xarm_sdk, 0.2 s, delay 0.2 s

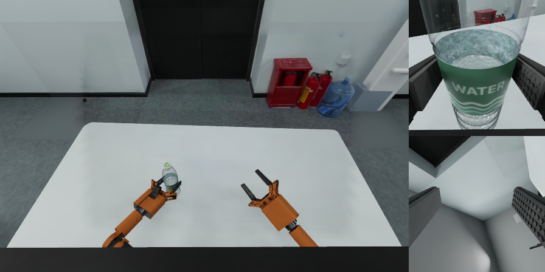R 414 -164 253, 81 58 13, -24 53 -81, 73. L 479 137 121, 83 -48 -29, -50 -86 0, 62. Base. Camera 56 0 889, 66 0 -75, 0 -100 0
right.set_servo_cartesian([414.4, -164.2, 252.7, -80.7, 34.5, -49.1])
right.set_gripper_position(850)
left.set_servo_cartesian([478.8, 136.7, 121.3, 179.7, -73.0, -29.9])
left.set_gripper_position(725)
base.move(0.0, 0.0, 0.0)

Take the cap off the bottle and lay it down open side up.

right.set_servo_cartesian([406.2, -148.0, 246.3, -78.1, 42.2, -46.6])
left.set_servo_cartesian([460.6, 93.7, 117.9, 179.4, -72.7, -32.9])
left.set_gripper_position(249)
base.move(-0.1, 0.1, 0.0)
